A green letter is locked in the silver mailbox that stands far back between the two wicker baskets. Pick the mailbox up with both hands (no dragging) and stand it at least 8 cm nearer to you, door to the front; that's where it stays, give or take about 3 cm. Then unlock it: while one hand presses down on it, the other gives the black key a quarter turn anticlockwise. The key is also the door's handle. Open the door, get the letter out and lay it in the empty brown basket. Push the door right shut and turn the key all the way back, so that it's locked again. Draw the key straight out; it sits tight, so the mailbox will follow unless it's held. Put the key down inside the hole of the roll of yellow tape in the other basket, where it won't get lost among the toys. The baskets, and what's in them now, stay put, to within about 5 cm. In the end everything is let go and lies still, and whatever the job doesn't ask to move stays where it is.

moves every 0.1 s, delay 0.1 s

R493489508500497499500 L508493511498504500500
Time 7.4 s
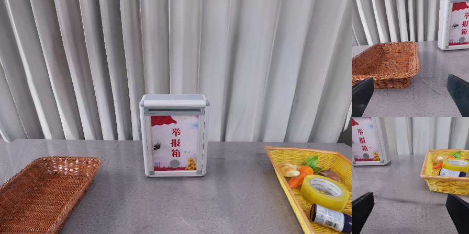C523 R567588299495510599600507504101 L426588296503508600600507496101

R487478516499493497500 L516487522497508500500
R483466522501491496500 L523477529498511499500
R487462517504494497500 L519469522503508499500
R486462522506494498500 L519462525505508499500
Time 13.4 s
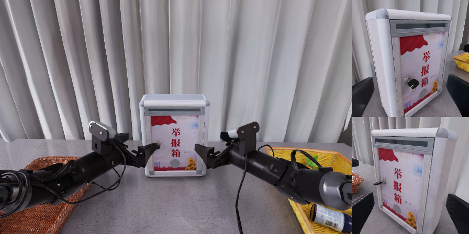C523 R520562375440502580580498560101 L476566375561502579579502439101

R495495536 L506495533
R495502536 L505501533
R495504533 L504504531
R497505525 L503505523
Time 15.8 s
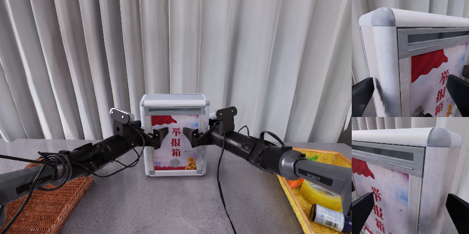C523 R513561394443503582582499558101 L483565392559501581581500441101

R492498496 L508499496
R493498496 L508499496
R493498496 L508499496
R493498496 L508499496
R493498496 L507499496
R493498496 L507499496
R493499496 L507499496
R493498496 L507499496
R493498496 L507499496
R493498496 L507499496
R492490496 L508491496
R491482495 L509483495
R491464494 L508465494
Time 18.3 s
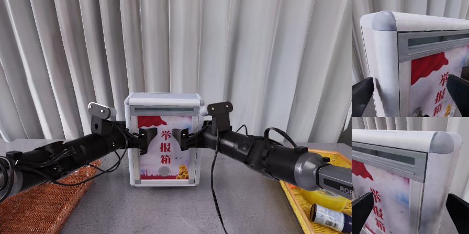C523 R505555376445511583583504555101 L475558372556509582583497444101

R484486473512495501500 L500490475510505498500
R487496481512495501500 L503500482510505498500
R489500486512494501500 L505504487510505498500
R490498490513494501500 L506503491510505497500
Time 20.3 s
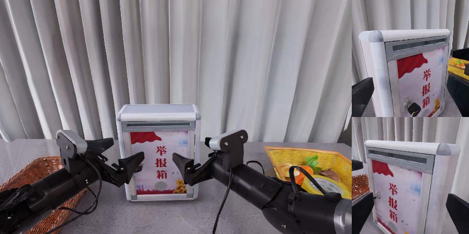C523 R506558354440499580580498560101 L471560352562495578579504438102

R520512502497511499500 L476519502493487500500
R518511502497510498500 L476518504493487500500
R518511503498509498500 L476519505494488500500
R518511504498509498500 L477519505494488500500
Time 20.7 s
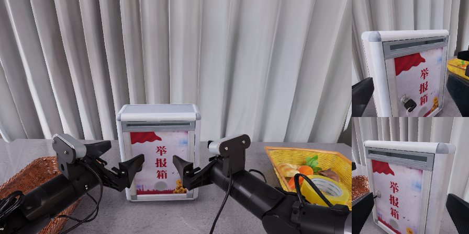C523 R506558351445499584584499555101 L471560349557495582582503443102

R517512503498508498500 L477519504494489500500
R517511504498508497500 L478519505494489500500
R517510507498507497500 L478519508494491500500
R517510510498506497500 L478520511493492501500
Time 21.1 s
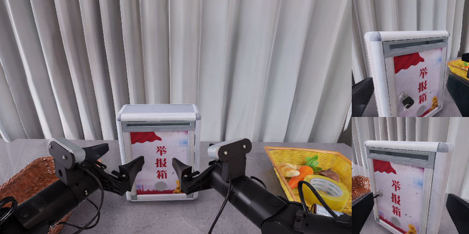C523 R506558349448499586586500552101 L471560346554494584584502446102

R516511511498505497500 L478520512493493501500
R516512511499504497500 L479520512494493501500
R516512511499504497500 L479519512494493501500
R513510509499503497500 L482516510495494501500
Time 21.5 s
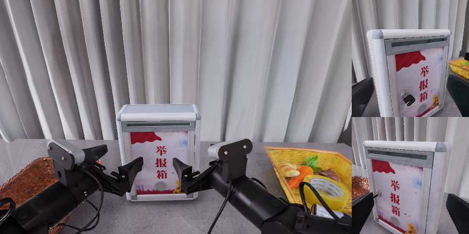C523 R508558349450499587587500550101 L469561346552496585585502448102

R508507507 L488513508496496501500
R503506504 L494509505498498501500
R500505502 L498504502
R499503501
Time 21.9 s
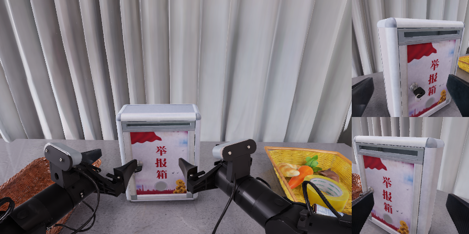C523 R510560351452501588588498548101 L466564348548500588588500452102

hold
hold
hold
hold
R494502500497501507460 L497485503498497501460
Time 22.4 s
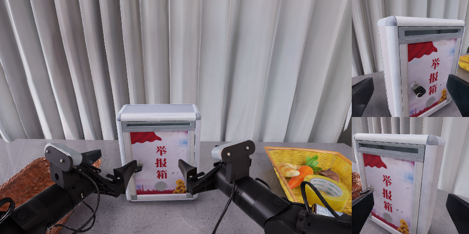C523 R510561351452501588588497548101 L466565348548500588588501452102

R488505500495502513460 L494470507497494503460
R488504501495502514460 L494468507497493503460
R486503500494503516468 L495461507498493501460
R484502500494503518481 L495458507497493501460
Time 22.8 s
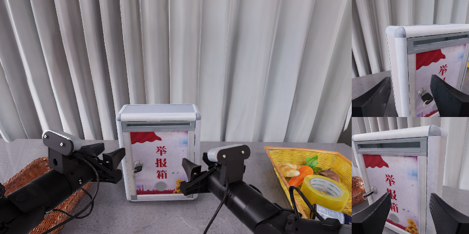C523 R508563352453502588588509546047 L463559351542505591591502458046

R487500500495503516494 L496463505498494501464
R486499500495503517500 L498461506498495500480
R483498499495503518500 L500459509497495500500
R486496500496502515500 L501465507498497500500
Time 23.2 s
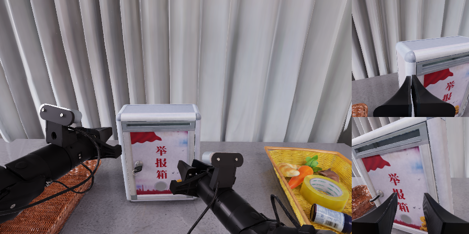C523 R504566352457502590587528541035 L461548355535509593594501465000

R485497499496503516500 L507468511495498501500
R482498498495503517500 L512469517493499501500
R485497498497502514500 L511475514494500502500
R483498497496502515500 L518480515492503504500
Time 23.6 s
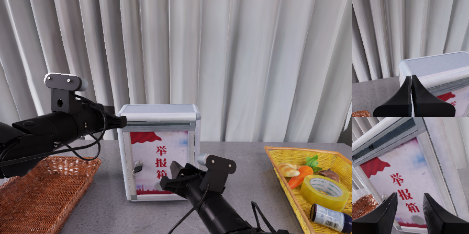C523 R500568353461501592582546534035 L462538360531514594595498469000

R480498497495502517500 L526484519490505506500
R484496497496502514500 L523487514492504506500
R482497496496502516500 L526490512492505506500
R479498495495502518500 L529489512491507507500
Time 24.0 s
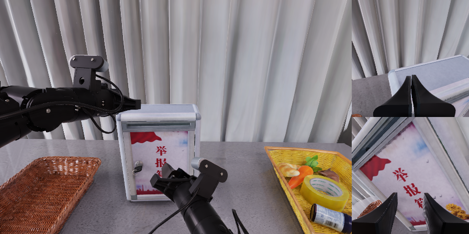C523 R496571353465502594575561526035 L469536367534527590594498466000

R476499495494503521500 L532490512490508507500
R474500495493503521500 L531494508490509507500
R473500494493503521500 L525501501492508505500
R473499493494502521500 L520504497495507504500
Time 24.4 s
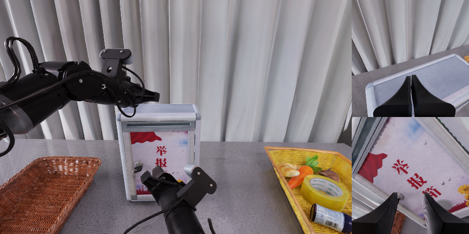C523 R491574353472504596560578515035 L480538374539541583591498458000

R480496494497500514500 L512499493498504503500
R481495494497500513500 L505489492
R481494494497500513500 L500482490503501500500
R480493493497499513500 L499482490504500500500
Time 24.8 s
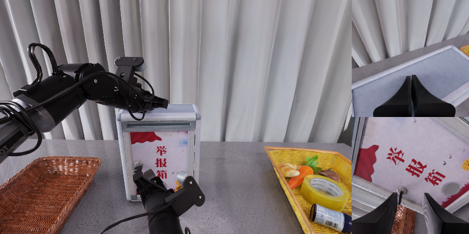C523 R487578352477506597545589505035 L484543375541547578589498454000

R483492493499498508500 L498482491504500500500
R484491494500497506500 L498482491504500500500
R484491494500497506500 L498484492503500500500
R484491494500497507500 L497487494
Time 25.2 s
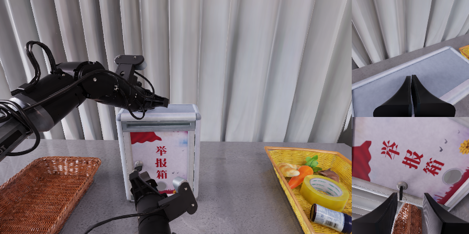C523 R484580352479508597535594500035 L485541374542546578589498454000

R483490493499497507500 L498492497
R482490493499497507500 L499496499
R484489494500497505500 L499498499
R486489494502496503500
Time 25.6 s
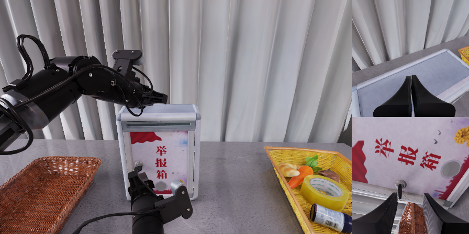C523 R482581352481510598526596495035 L484539373542545579589499454000

R488488494503495500500
R489487495503495499500
R489486495503495499500
R489486495503494499500
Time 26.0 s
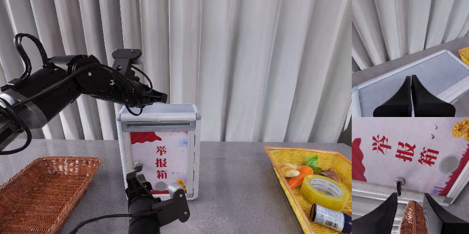C523 R481582351482510598524597494035 L484538372542545579589499454000

R491488495503495498500
R492490496502496499500
R495492497501497499500
R497494498
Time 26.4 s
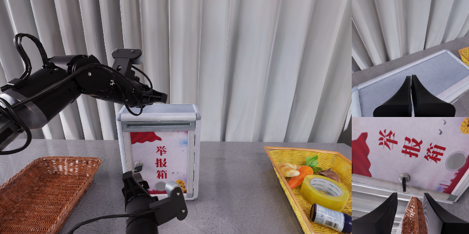C523 R479580350479509597525597497035 L484538372542545579589499454000

R499496499
hold
hold
hold
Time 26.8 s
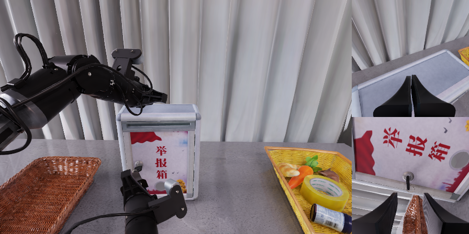C523 R479579350478509597525597497035 L484538372542545579589499454000

hold
R500498508 L501506501
R500496516499501501500 L501512501
R500498521 L501513501
R500503522 L501509501
R499510520 L502505501
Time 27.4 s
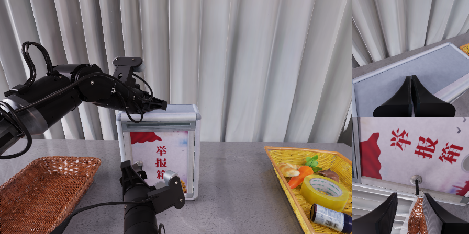C523 R478575354477507597523597498035 L484543372541546578589499454000

R499511514498501498500 L502503501
R500510512 L502505501
R500508511 L502507501
R500508512 L502508501
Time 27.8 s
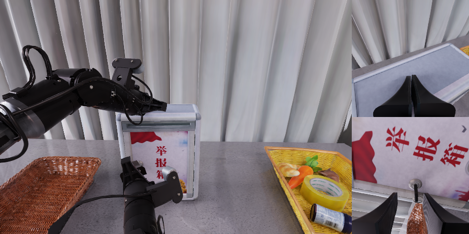C523 R477576357478508597524597498035 L484543372541544580589499454000

R500508513 L502510501
R500508513 L502512501
R501508511 L502512501
R501508508 L502512501
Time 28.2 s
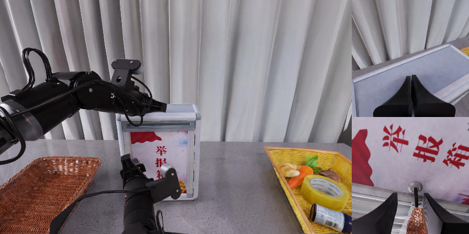C523 R476577360478508597524597497035 L484543372542542580589499454000

R502507505 L503512501
R502506504 L502512501498501502500
R502506504 L502512501498501502500
R502506504 L503512501497501502500
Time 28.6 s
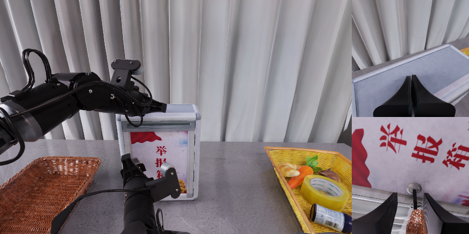C523 R476577361478508597524597497035 L484543372542542581589500454000

R502505503 L502512501497501501500
R501503502 L502511501497501501500
L502510501
L502510501
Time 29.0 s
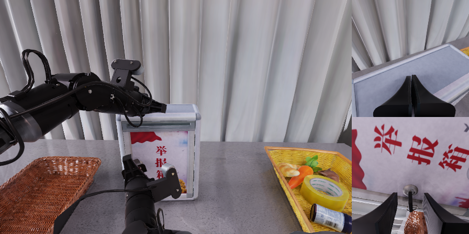C523 R476578362478509597524597496035 L484543372542542581589500454000

L502510501
L502509501
L501509501
L501509501
L501508501
L501508501
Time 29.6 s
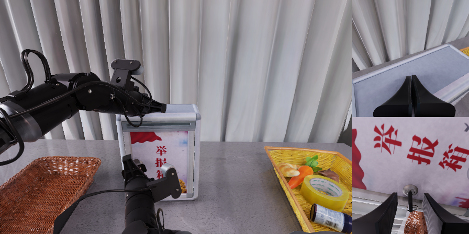C523 R476578362478509597524597496035 L484543372542542580589500454000

L501507500
L501507500
L501507500
L501507500
L501507500
L501507500
L501507501
L501507500
L501507500
L501507500
L501507500
R500500500500500500466 L501509501
R500500500500500500466 L501512501
R500500500500500500482 L501513501
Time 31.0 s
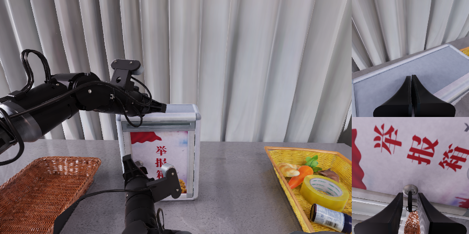C523 R476579362478510597525597496016 L484543372542542580589500454000

R501498499500500500488 L501515501
R500498499500500500488 L501515500
R500499500500500500488 L501515500497500502500
R501499500500500492490 L501515500497500502500
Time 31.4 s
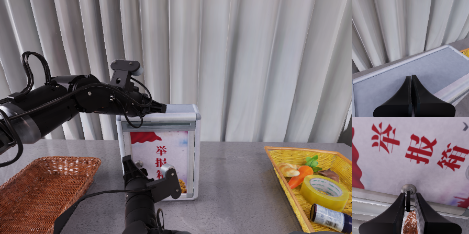C523 R476579362478510597525597496013 L484543372543540581589499454000

R501499500500500484490 L501515500497500502500
R501499499500500478490 L501515500496500502500
R501498499500500477490 L501515500496500502500
R501498499500500476490 L501515500496500502500
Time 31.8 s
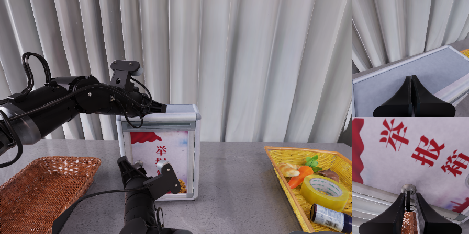C523 R476579362480513597542591497013 L484543373543540581589499454000

R501498499500500476490 L501515500496500502500
R501498499500500476490 L501516500496500502500
R501498499500500476490 L501515500496500502500
R501497499500500476490 L501515500496500502500
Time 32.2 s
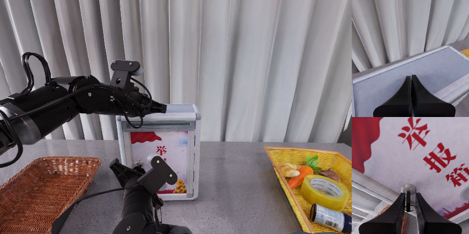C523 R476578362484517597565576497013 L484543373543540581589499454000

R501497499501501476490 L501515500496500502500
R500497499501501475490 L501515500496500502500
R500496499501501475490 L501515500496500502500
R500496499501500475490 L501515500496500502500
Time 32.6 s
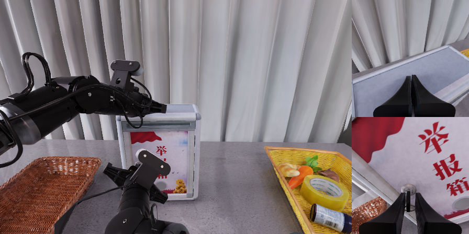C523 R475578362489521597583555498013 L484543373543540581589499454000

R500496499501500475490 L501515500496500502500
R500496499502500476490 L501515500496500502500
R499496499502500476490 L501515500496500502500
R499495499502500476490 L501515500496500502500
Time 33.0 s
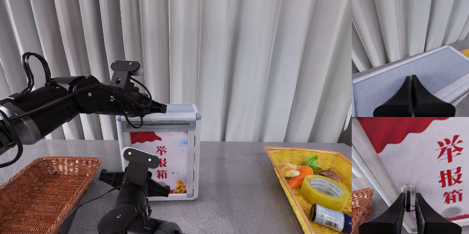C523 R474578362495523597596529498013 L484543373543540581589499454000

R499495499501499475490 L501515500496500502500
R498495499501499475490 L501515500496500502500
R498495499501499476490 L501515500496500502500
R498495499502499476490 L501515500496500502500
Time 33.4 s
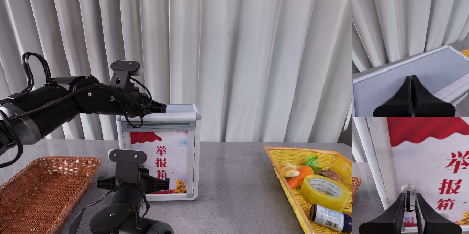C523 R474578362501523597600501499013 L484543373543540581589499454000

R497495500502499476490 L501515500496500502500
R497495500502499476490 L501515500496500502500
R497495500502499476490 L501515500496500502500
R496495499501498484490 L501515500496500502500
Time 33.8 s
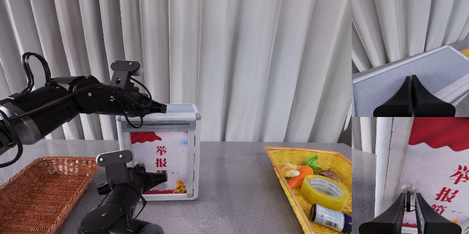C523 R473578362507521597596473499013 L484543373543540581589499454000

R496495500501498492490 L501515500496500502500
R497496490501490498490 L501515500496500502500
R499497481502482500490 L501515500496500502500
R500497476501477501490 L500500500496500502500
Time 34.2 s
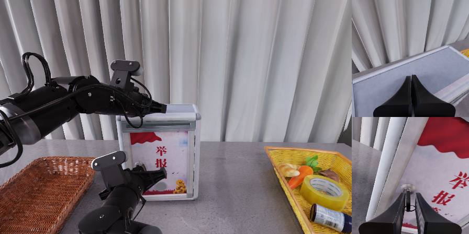C523 R473578360506521598592461503013 L484543373543540581589499454000

R501497477501477502490 L500485499496500502500
R500497482501481503490 L500479499497500502500
R502498483500481503490 L495472487498496497500
R505498480500479502490 L491463474500493492500
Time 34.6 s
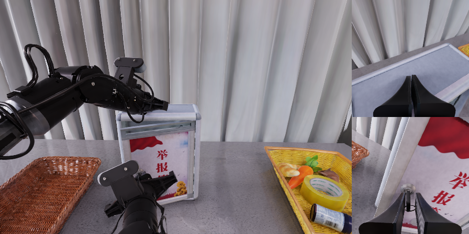C523 R475578352484521597589461523013 L485543373542547578588498453000

R504498483500483502490 L491462474502493491500
R506498484500483502490 L487469468504492488500
R508498483499483502490 L483474463507490485500
R508499484499484503490 L483476466508490484500
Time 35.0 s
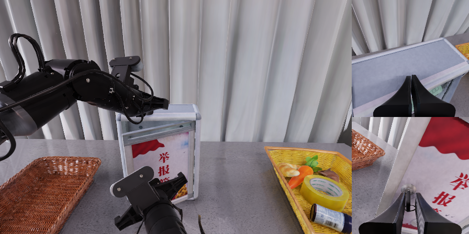C523 R477578346465521591583461541013 L484543364540550577591489460000

R509499485499485503490 L484486471507491484500
R510499486498485503490 L484494474507492485500
R511499486498485502490 L483492475510492483500
R512499486498485503490 L484491478511492483500
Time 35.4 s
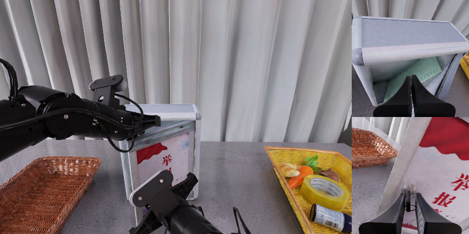C523 R480578340448523582573462557013 L480551353538549579592475472000

R514498488498486503490 L484501481509493484500
R514498489498487504490 L485511484507494485500
R515497491498487505490 L485518485505496486500
R514501490497486505490 L486508486508497484500
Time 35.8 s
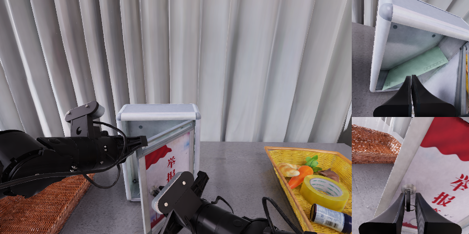C523 R485578335435524572561460569013 L474561345536545582590461482000

R514499491496486506490 L486499487510498483500
R514499491495485507490 L485498487510498483500
R514499492494486508490 L486500488509500484500
R512498494493487508490 L488498490509500485500
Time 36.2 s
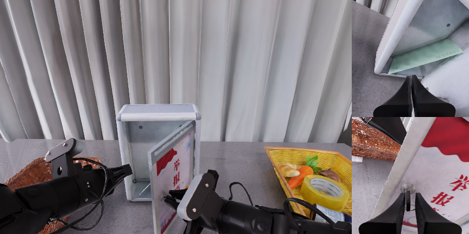C523 R491578331424525559546458578013 L468573338537541583584447488000

R508498496493491508490 L493491494509501487500
R511498497493489508490 L498481499510502491500
R512497498492488508490 L503474502510503494500
R512497498492488508490 L504472504510503496500
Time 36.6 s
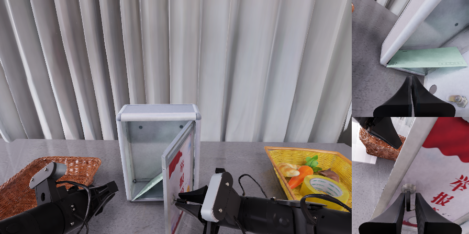C523 R497578328416526547534457584013 L464579335539538584579440491000

R505497500491492509490 L505473504509503497500
R503496503491495509490 L504474504509503498500
R503496505491496510490 L504474504509503498500
R505496507491497510490 L504477503508502498500
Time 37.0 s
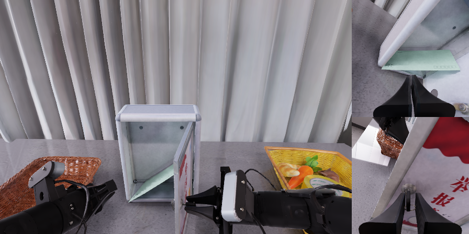C523 R501578325410527534521458588013 L465577335540535585578439488000

R505496508491497510490 L503483503505501498500
R505496508491497510490 L502490502503500499500
R504496509490497510490 L501496501
R502496509490499510490
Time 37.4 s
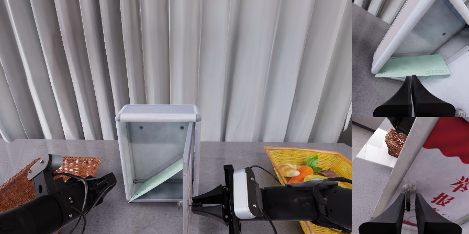C523 R504578324408528526512458590013 L465573336542530586577439484000

R499496510491502510490
R496496510491504510490
R495496511491505511490
R496496511491505511490
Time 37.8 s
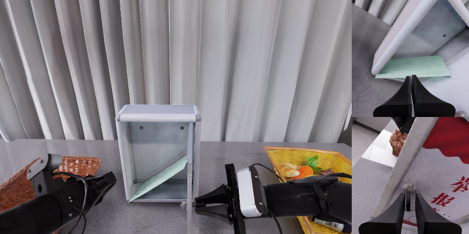C523 R505577323407529522509458591013 L465572336541529586577439484000

R496496511491505511490
R496495511492506509490
R498494511494506508490
R499495509496505506490
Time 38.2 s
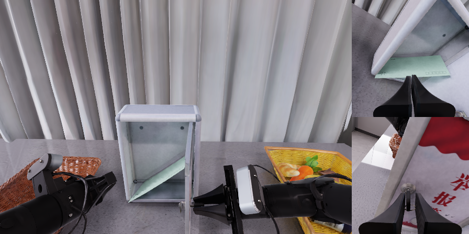C523 R504577324406526521510464593013 L465572336541529586577439484000

R500495508498504505490
R500495506499503503490
R501495504500502502490
R501496503
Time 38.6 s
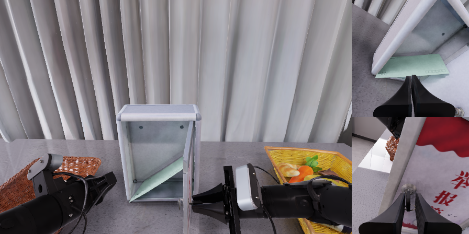C523 R504577325405523523514468594013 L465572336541529586577439484000

R500496502
R500496501
R501497501
R500497500
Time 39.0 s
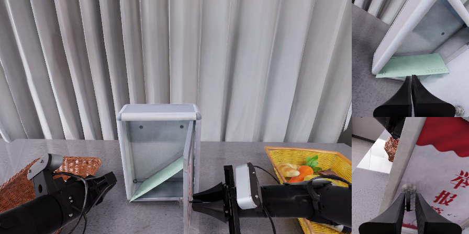C523 R504577326405522523515468593013 L465572336541529586577439484000

R500498500
R500498500
R500498500
R500498500
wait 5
L502503503504504506540
L504505506509507511540
L506508508513509516534
L506511508514509518514
L505514508514508519500
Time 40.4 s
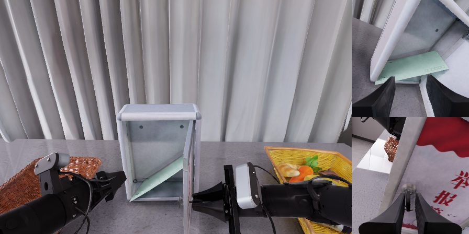C523 R504577326405522523515468593013 L468572338545526585582451471044

L505514507514507518500
L506514507515506518500
L507513507515506518500
L508513507515506517500
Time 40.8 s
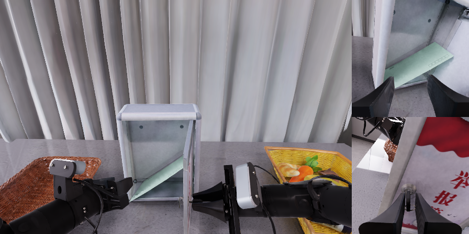C523 R504577326405522523515468593013 L470576340549522585587476457045

L511513506516506517500
L513514505516506516500
L513513504516506516500
L513512504516506516500
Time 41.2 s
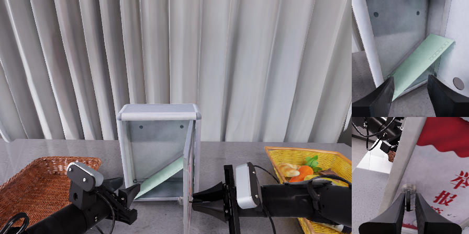C523 R504577326405522523515468593013 L474580343552519584585502447045

L513511503517506516500
L513510503517506516500
L513509502517506516500
L512507502517505515500
